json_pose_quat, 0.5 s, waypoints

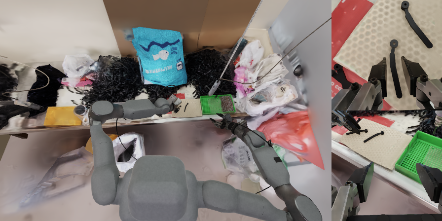R 457 -335 154, 64 50 -59, 62 -79 0, 59. L 564 -102 31, 35 -37 -86, -72 -69 0, 20. Camera 34 -12 1203, 40 0 -92, 4 -100 2
{"right": {"position": [0.457, -0.335, 0.154], "rotation": [0.149, -0.843, -0.289, -0.428], "gripper": 0.059}, "left": {"position": [0.564, -0.102, 0.031], "rotation": [0.104, 0.888, -0.379, 0.240], "gripper": 0.020}}

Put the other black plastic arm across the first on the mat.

{"right": {"gripper": 0.060}, "left": {"position": [0.564, -0.101, 0.030], "gripper": 0.000}}
